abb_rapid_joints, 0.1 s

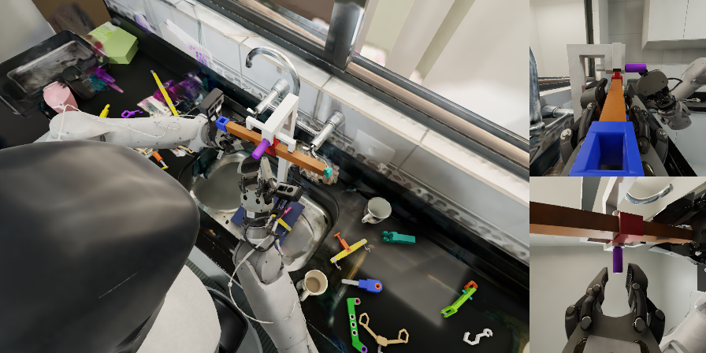R joints -58 -65 31 -116 69 -35 -1, 397 43 361, 62 46 64, -12 86 -50, 33. L joints 16 -41 0 -79 39 -47 69, 452 105 326, 8 -83 56, -100 -9 1, 30. Camera 149 -174 931, 35 28 -89, 62 -78 0
T_ROB_R: MoveAbsJ [-58.3,-64.6,31.5,-115.9,68.8,-34.7,-1.4], vmax, fine, tool0;
T_ROB_R: g_MoveTo 33.2;
T_ROB_L: MoveAbsJ [15.9,-41.4,0.2,-78.9,39.2,-46.5,68.9], vmax, fine, tool0;
T_ROB_L: g_MoveTo 30.0;

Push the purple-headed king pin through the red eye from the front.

T_ROB_R: g_MoveTo 33.5;
T_ROB_L: MoveAbsJ [17.0,-40.8,0.4,-76.9,42.5,-47.8,72.8], vmax, fine, tool0;
T_ROB_L: g_MoveTo 29.3;
